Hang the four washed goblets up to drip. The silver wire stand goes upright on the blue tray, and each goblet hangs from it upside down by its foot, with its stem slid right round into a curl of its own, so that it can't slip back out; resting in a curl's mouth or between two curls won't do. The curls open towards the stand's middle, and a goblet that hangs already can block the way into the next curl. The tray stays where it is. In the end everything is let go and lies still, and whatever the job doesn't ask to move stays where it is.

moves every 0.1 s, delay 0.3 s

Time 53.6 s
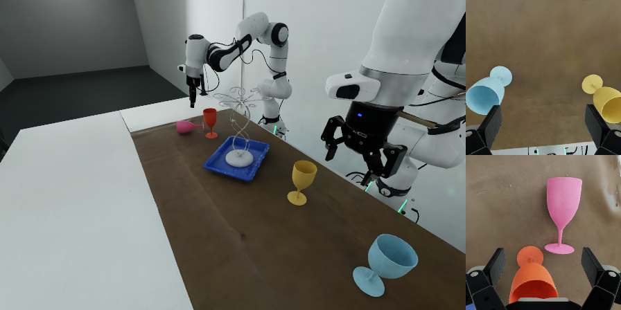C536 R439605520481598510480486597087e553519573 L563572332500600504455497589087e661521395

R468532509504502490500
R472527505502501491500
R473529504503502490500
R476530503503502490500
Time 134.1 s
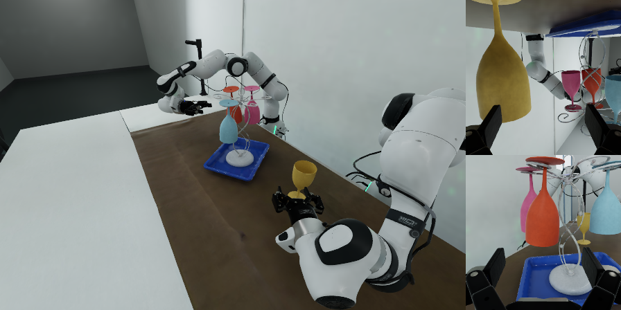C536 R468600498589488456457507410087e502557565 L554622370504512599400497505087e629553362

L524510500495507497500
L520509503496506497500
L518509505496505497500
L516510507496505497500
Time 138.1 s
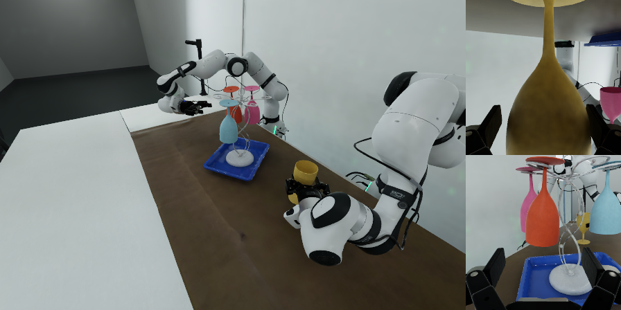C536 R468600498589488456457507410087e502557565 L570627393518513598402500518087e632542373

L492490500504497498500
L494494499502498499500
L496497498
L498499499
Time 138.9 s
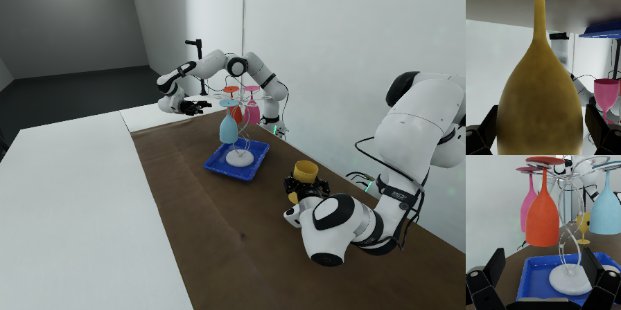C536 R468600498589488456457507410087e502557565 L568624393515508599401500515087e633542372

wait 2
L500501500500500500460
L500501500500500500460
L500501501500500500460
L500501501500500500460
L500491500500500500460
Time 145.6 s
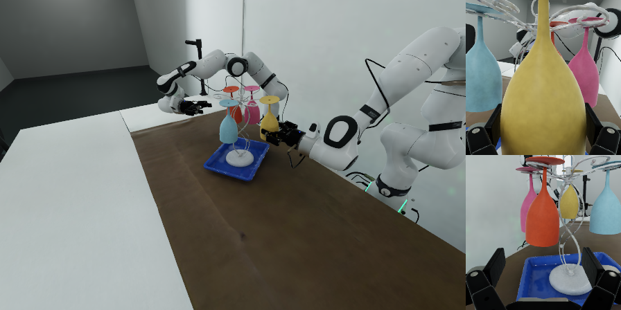C536 R468600498589488456457507410087e502557565 L536595438429496570570489570080e672519412

hold
L498501499
L497502499
L497502500
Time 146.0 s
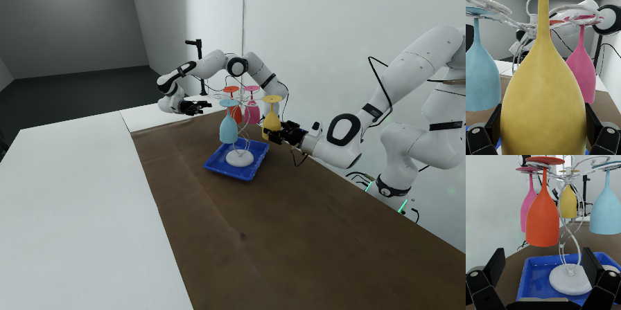C536 R468600498589488456457507410087e502557565 L538594439429497570570491571080e674519413

L497502500
L497502500
L497502500
L497502500
L497501500
L497501500
L497500500
L497499500
L498498500
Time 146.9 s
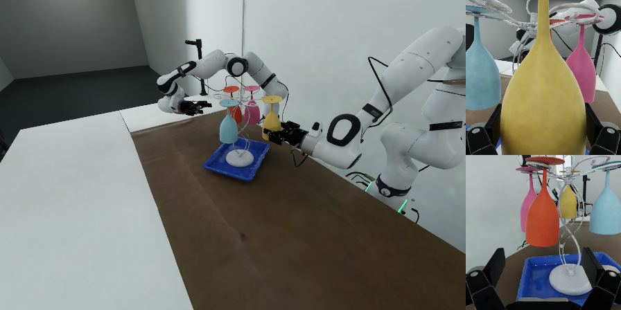C536 R468600498589488456457507410087e502557565 L538595439428497570570490571080e674519413

L498498500
hold
hold
hold
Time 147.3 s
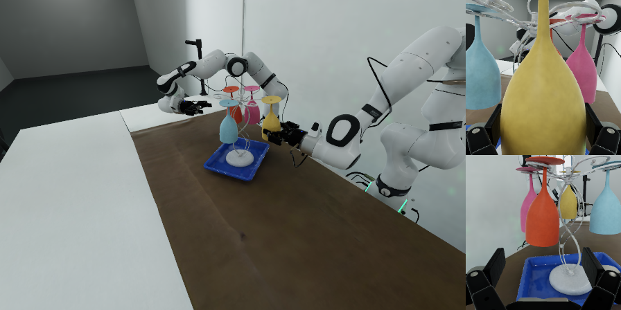C536 R468600498589488456457507410087e502557565 L538595439428497570570490571080e673519413

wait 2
L494501507
L487501514
L478502520
L471503524
L467504523
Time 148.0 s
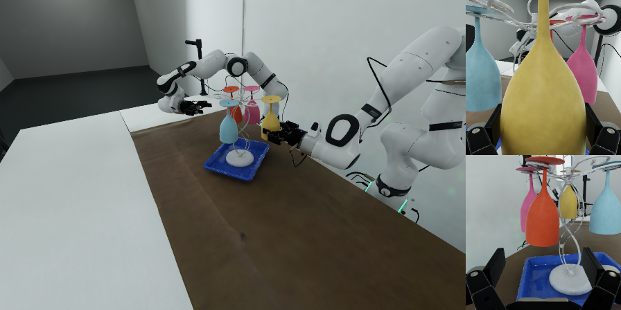C536 R468600498589488456457507410087e502557565 L537594440429496570570491571080e672519412

L465504519
L465504513
L466503509
L468503504
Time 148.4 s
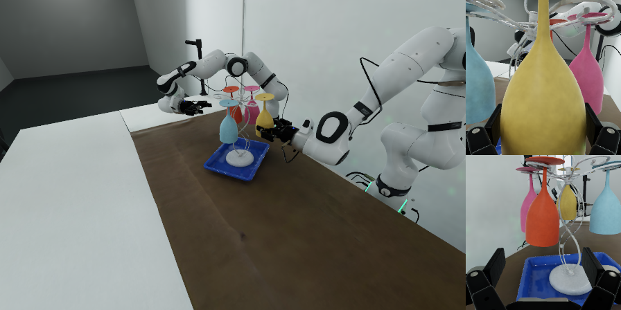C536 R468600498589488456457507410087e502557565 L529595446429496570570491570080e666520410

L469502500
L473502495
L477501491
L483501487
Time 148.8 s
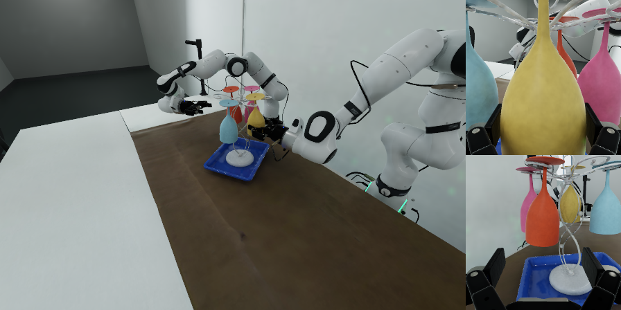C536 R468600498589488456457507410087e502557565 L520595447429496570570490571080e658521407

L488501483
L494501481497501500490
L497500481497502499490
L501499483497502499490
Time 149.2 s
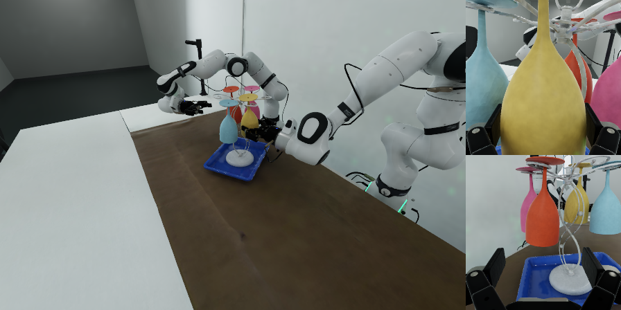C536 R468600498589488456457507410087e502557565 L515595445428495569569489572080e654523405

L503498484498503499490
L506497485499503499490
L508497487499503499490
L508497490500503498490
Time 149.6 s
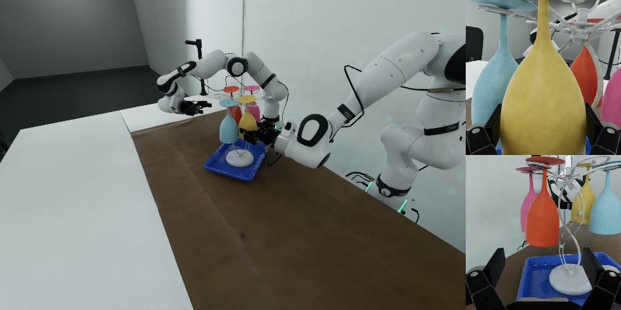C536 R468600498589488456457507410087e502557565 L513595439427496568568491573080e653523403

L511497493500504498490
L513497495500504498490
L514497495500504498490
L517498496500504497490
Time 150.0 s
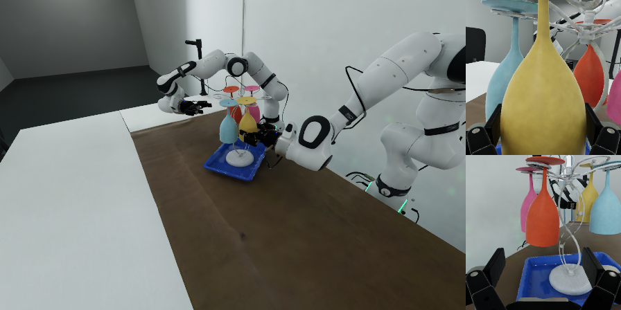C536 R468600498589488456457507410087e502557565 L512595436426495567568493573080e653523403

L520498496500503497490
L520498497500503497490
L519497498500503497490
L518496499500503498490
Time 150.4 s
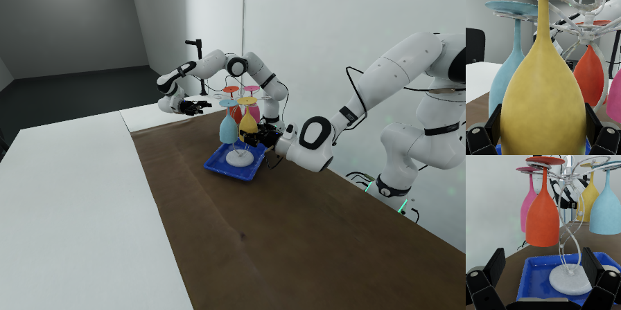C536 R468600498589488456457507410087e502557565 L513595435427495568568493573080e653523402

L517495499500503498490
L516495499500503498490
L516495499500503498490
L514495499499502498490
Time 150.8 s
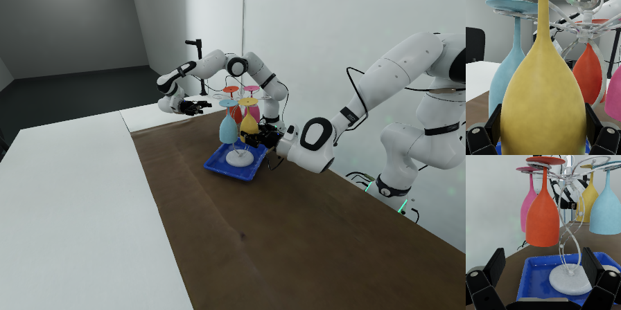C536 R468600498589488456457507410087e502557565 L514595435427495568568492573080e654523402

L510496499
L506498500
L502500501
L499502501
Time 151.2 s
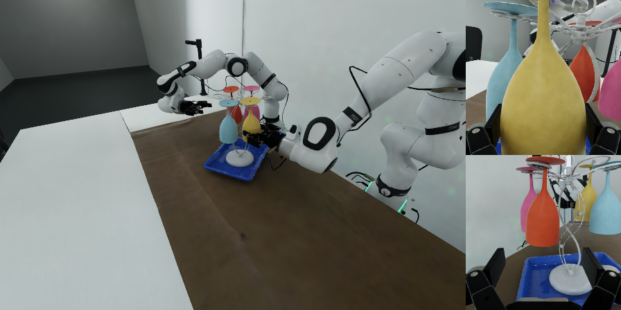C536 R468600498589488456457507410087e502557565 L517594434428496569569492572080e656522403

L497503501
L496502501
L496502501
L496502501
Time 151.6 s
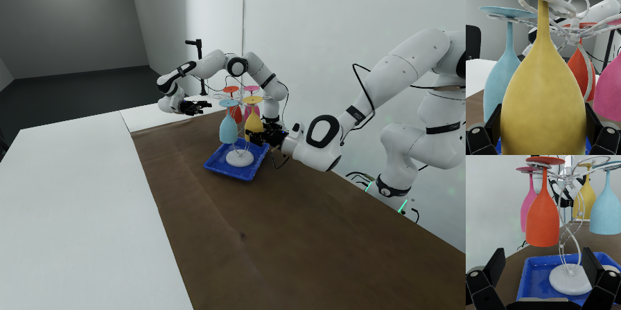C536 R468600498589488456457507410087e502557565 L519594434428497570570492571080e658521404

L496502501
L496502501
L496502500
L496502500
L496501500
L496500500
L497499499
L498499499
hold
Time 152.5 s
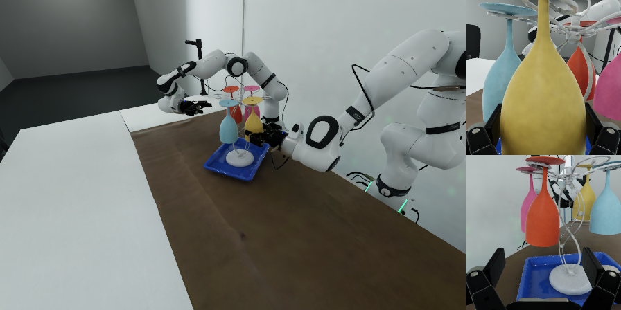C536 R468600498589488456457507410087e502557565 L518594434428497570570491571080e657522404

hold
hold
hold
L503501499
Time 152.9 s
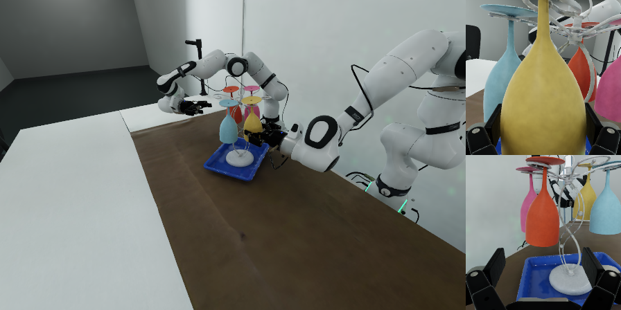C536 R468600498589488456457507410087e502557565 L517594434428497569569491571080e657522404

L505501498500500499490
L508501499
L511501501
L512502504
L514502507
L513501507499500500490
L511500506499500502490
L509499504498500503490
L508498503498500503490
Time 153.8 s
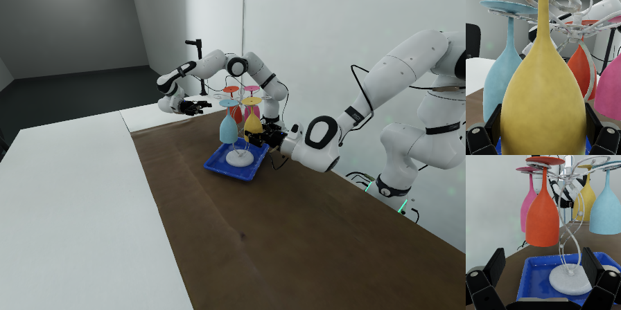C536 R468600498589488456457507410087e502557565 L518595435429497570570490571080e657522404

L507499503498500503490
L506499504498500503490
L505500504498500503490
L504501504498500504490
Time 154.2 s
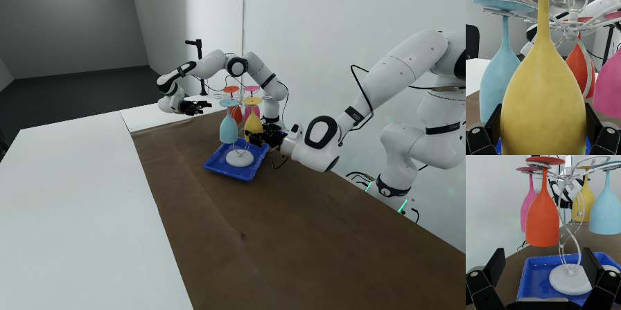C536 R468600498589488456457507410087e502557565 L518595436429497570570493571080e657522404

L503502504498500504490
L502502504498500504490
L500503504499500503490
L499502503499500503490
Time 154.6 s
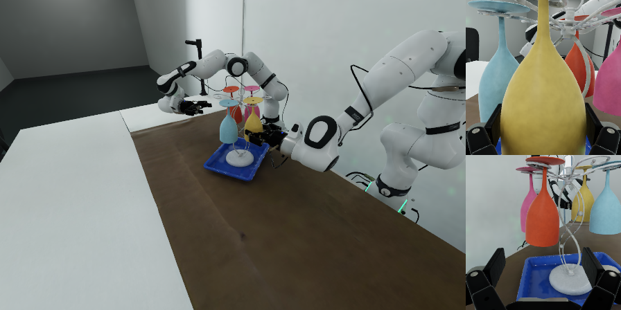C536 R468600498589488456457507410087e502557565 L519595436429498570570498571080e657522404

L497502503499500504490
L495501503499500504490
L494501503499500504490
L494502503499500504490
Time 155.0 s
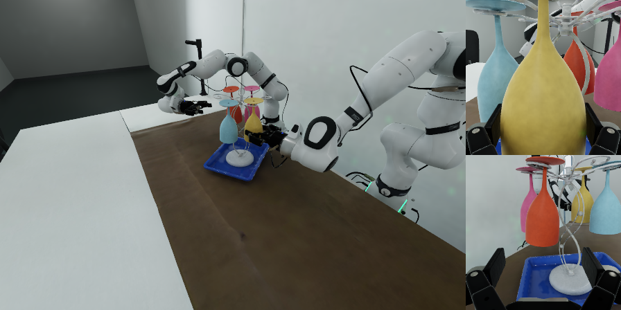C536 R468600498589488456457507410087e502557565 L518596436429498571571500571080e656522404

L495503502500500504490
L496505501500500504490
L498503501
L498502501
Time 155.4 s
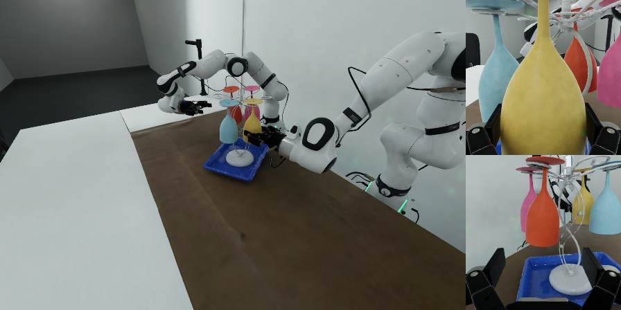C536 R468600498589488456457507410087e502557565 L517598436429497571570505571080e654523403

L499502501
L500502501
L500502501
L500502501
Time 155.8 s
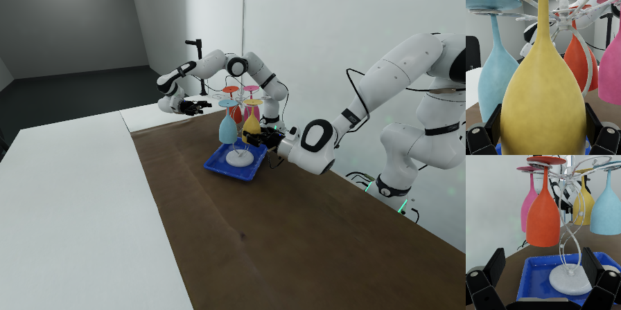C536 R468600498589488456457507410087e502557565 L516598437429496571571506571080e653523402

L500502501
L500502500
L500502500
hold
hold
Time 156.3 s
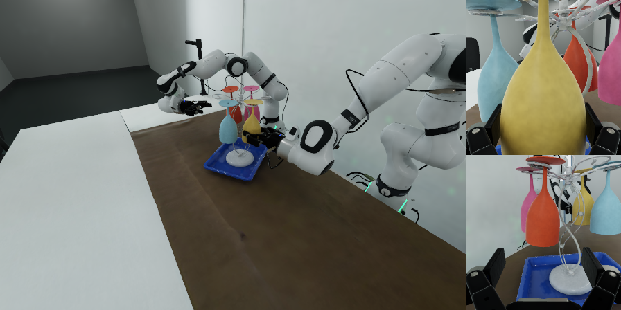C536 R468600498589488456457507410087e502557565 L517598437430495571571507570080e653523402

hold
hold
hold
hold
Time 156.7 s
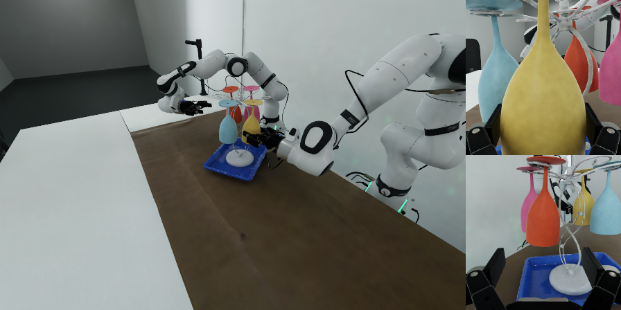C536 R468600498589488456457507410087e502557565 L516598437430494571570506571080e652523402

L501501500499500499514
L500501499500500500508
L501501499500500500508
hold
